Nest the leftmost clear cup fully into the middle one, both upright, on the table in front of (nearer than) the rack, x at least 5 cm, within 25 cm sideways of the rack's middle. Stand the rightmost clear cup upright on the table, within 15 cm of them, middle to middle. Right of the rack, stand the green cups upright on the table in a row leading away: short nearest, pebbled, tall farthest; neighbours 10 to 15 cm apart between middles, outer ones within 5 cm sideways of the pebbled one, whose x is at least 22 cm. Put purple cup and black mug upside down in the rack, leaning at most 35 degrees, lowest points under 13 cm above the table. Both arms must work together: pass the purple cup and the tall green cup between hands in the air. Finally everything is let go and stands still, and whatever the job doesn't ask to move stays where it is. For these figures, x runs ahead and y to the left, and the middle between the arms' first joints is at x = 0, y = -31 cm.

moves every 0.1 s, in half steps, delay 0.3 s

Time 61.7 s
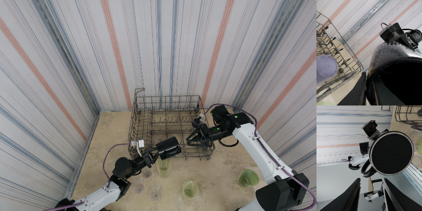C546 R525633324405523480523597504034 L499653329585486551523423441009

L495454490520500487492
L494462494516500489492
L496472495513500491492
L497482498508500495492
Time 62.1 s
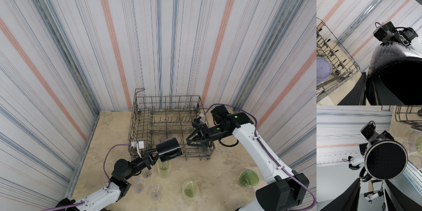C546 R525633324405523480523597504034 L500650327585480549520427435009

L496490500
L497496501
hold
hold
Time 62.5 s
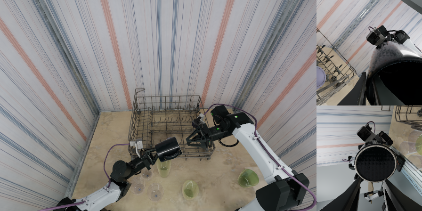C546 R525633324405523480523597504034 L500647326585475547517429431009

L498500503
R500500500500500500540
R500500500500500500540
R500500500500500500538
R500500500500500500518
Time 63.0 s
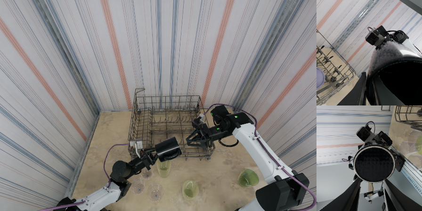C546 R525634324405523480523597504053 L500647326585475547517429431009

R500500500500500500509
hold
hold
hold
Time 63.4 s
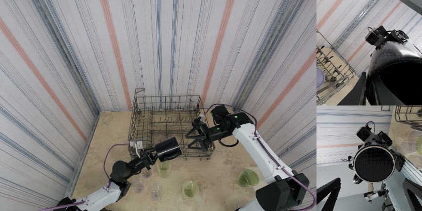C546 R525634324405523480523597504090 L500647326585475547517429431009

R478510498
R460518496
R457516496
R460496503506502502500
R466488509508506503500
R467490507508506503500 L500496500
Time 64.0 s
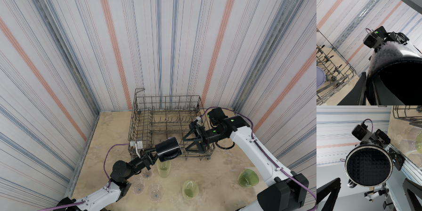C546 R520639321406524477524597501090 L500647326585476547518429432009

R472490506506504502500
R471492505506502502500
R473496504
R482498510
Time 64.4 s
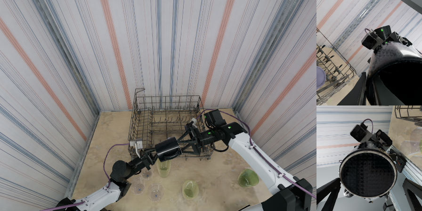C546 R516638321405523479523597502090 L499647326585476547518429432009

R483492508504506500500
R483492504504504500500
R488490504506504502500
R491490503506504502500
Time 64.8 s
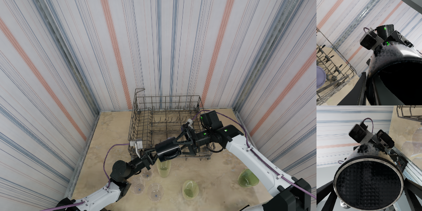C546 R512640321405523478523597502090 L499647326585476547518429432009

R498488506506504502500
R501488506506504502500
R500488504506504502500
R500488504506504502500
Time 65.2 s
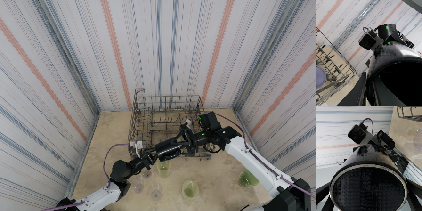C546 R511640321405523478523597501091 L499647326585476547518429432009

R501488503506502502500
R502490501
R500494500
R499496502
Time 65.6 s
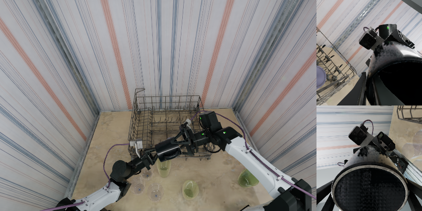C546 R511639321405523480523597503091 L499647326585476547518429432009

R499496502
R500496500
R500496500
R500496500
R500496500
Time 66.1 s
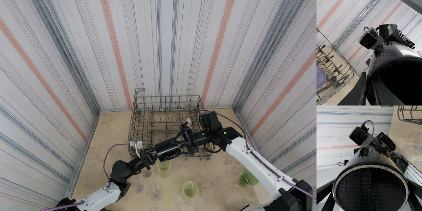C546 R511639321405523480523597503091 L499647326585476547518429432009

R500496500
R500496500
R500496500
R500496500
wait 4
R500500500500500500460
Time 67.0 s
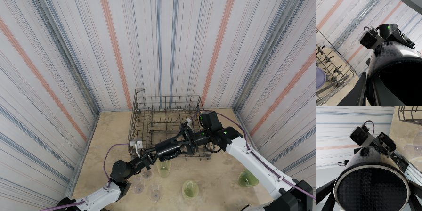C546 R511639321405523480523597504091 L499647326585476547518429432009

R500500500500500500460
R500500500500500500460
R500500500500500500460
R500500500500500500460
hold
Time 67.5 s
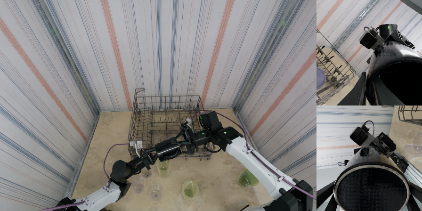C546 R511639321405523480523597504083 L499647326585476547518429432009

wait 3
L500500500498500499526
L500500500498500499526
L500504500497500501519
R500496496 L502524501492500505500
R500496496 L502524501492500505500
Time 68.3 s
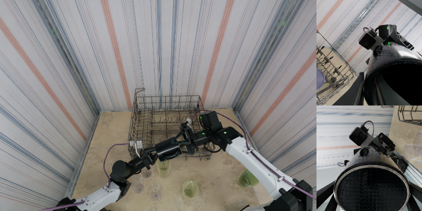C546 R511639322405524481524597504083 L499644326584472546516431429034

R500496496 L502524501492500505500
R500496496 L502524501492500505500
R500496496 L500524500492500505500
R500496496 L479530489492500505500
R500496496 L457536477492500505500
R499496497 L439536473488498507500
R499496497 L430526479486498507500
R515494517500512493490 L445528489471498512500
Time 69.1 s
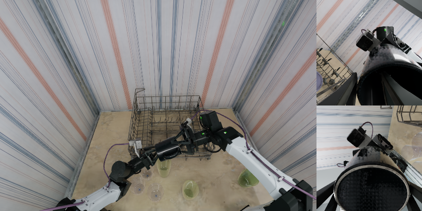C546 R511639322405524481524597504083 L496647324584474548517429431034

R531492537501524484490 L465544499454498516500
R544492554505534474490 L483564504440494519500
R552492567508540469490 L489572510436486518500
R555504571509542463490 L489572510438478519500
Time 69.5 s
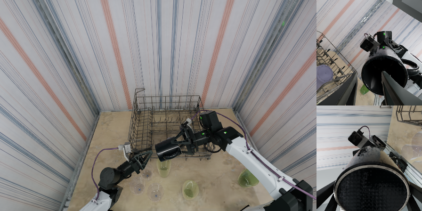C546 R511639322405526482526596502083 L486645322582476552520427434034

R553516569507540459490 L486572510441472522500
R551526568506540454490 L485574505444468528500
R551534573505538451490 L482574503448466533500
R552544574505536448490 L481572497455466540500
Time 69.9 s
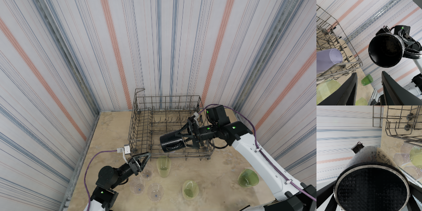C546 R518635330408539501539592501083 L486652321580496560529415455034

R556548576503534447490 L478572493462466545500
R558550573504532446490 L476568489468470551500
R559548571505530444490 L473562487474472555500
R559552567506528442490 L472554489481476559500
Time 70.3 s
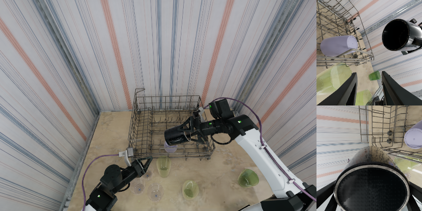C546 R524636338420558516559581497083 L486662318571524567547414480034

R558554561506526439490 L472550489484480561500
R557556556504522438490 L470552491487484565500
R555558552503518436490 L470548491488488566500
R552560545503514436490 L473540490493490567500
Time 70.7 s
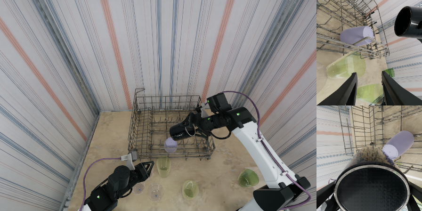C546 R530640346438574526575565491083 L486667315558545568566426492034

R554562542502512435490 L477534492496492566500
R557564537500510433490 L478530498498494565500
R559564538501508432490 L477524502500494567500
R559568533499506431490 L480520509499494564500
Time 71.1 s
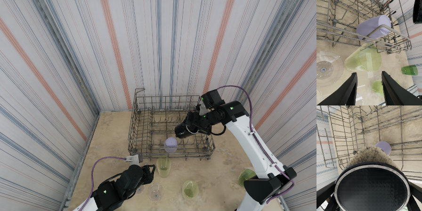C546 R534646351459587528588545488083 L487673313542563566584447496034

R557568529499504435490 L484512511500494559500
R552556526501504443490 L480510513501494550500
R545548522500504455490 L479508510501496543500
R540542519502504463490 L479506510501496539500
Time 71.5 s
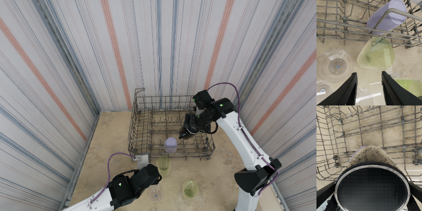C546 R537653354478594527596526488083 L489676314526572564594467498034

R536540518503504469490 L484502511502496534500
R532544516502504471490 L485502509501498532500
R529540518505504474490 L483502508501498529500
R525530523508504477490 L484500506501498529500
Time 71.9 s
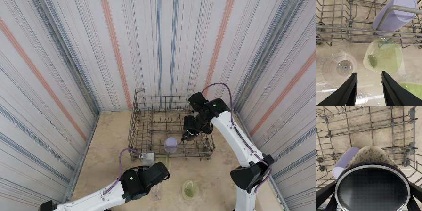C546 R540658354489596524598514488083 L490677316514575564598481500034

R524526525510504478490 L486500507501498529500
R524520525511504479490 L483500504500500526500
R524518522510504480490 L480500501499500523500
R525512521510504480490 L477500499500500522500
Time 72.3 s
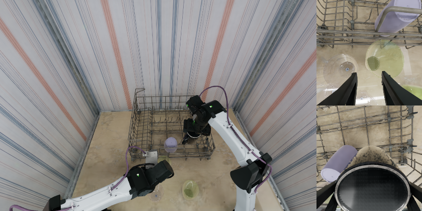C546 R541662354493597522599510488083 L492678318509576564599487501034

R525508521510504480490 L478500500501500520500
R524506518510504480490 L478500500501500520500
R524508518510504480490 L479498499501500517500
R522508517508504484490 L482500498500500514500
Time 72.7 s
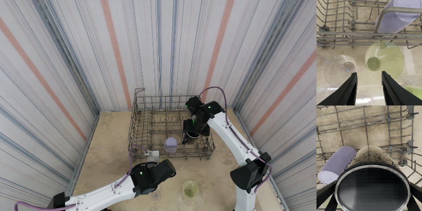C546 R541663355493597522599510488083 L491678318508577564599489502034

R522504514507504485490 L485500497500500512500
R517500511506502490490 L489502498500500507500
R513500509504502493490 L496502500
R508500503
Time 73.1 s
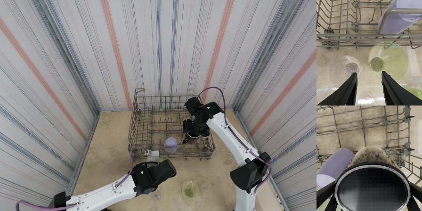C546 R542664356498597525599505488083 L490677318503577564600494502034

R504498500
hold
hold
hold
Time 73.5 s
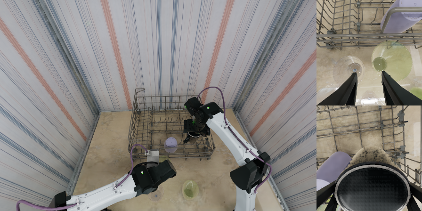C546 R543664357501596527599502487083 L489677318502576564600496501034

R499520497 L503502499488492497505
R495542497 L506504499475482494505
R495556497 L510506499467474488500
R492550502505502503490 L506512494460468484500
R490540508510502506490 L499516490456464484500
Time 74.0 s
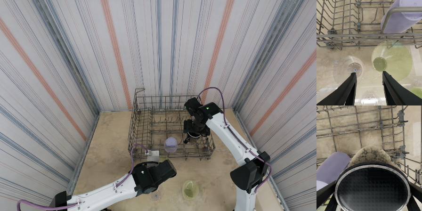C546 R544671356503597523599500487083 L491677318500579562600497504038

R489536510513502506490 L500518486453462484500
R489536510513502506490 L501518484452462486500
R489536510512502508490 L497520482452460486500
R488528511510502506490 L497522479454458487500
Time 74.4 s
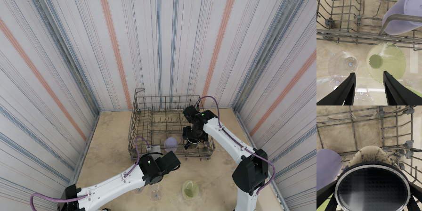C546 R544681355504598522599499487083 L492677320497586550598493518038

R488520511510502506490 L497524479453458489500
R493506507508502505490 L497536482459462490500
R494502506507502504490 L495546485465468492500
R494500506 L494546484473476494500
